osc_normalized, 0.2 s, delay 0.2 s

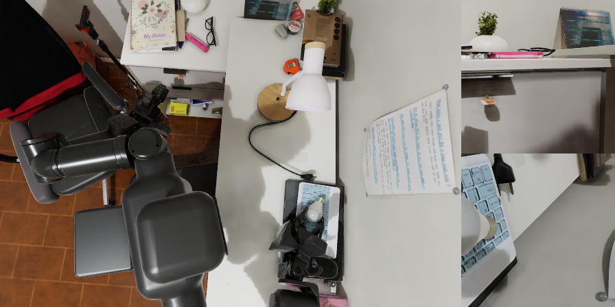R 436 -92 54, 70 59 -41, 65 -76 0, 54. L 18 557 -37, 71 70 -9, -7 -5 -100, 29. Camera 173 37 916, 5 18 -98, 96 -26 0

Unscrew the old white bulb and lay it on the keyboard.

[0.000, 0.000, 0.000, 0.000, 0.000, 0.000, 0.64, 0.000, 0.000, 0.000, 0.000, 0.000, 0.000, 0.45]
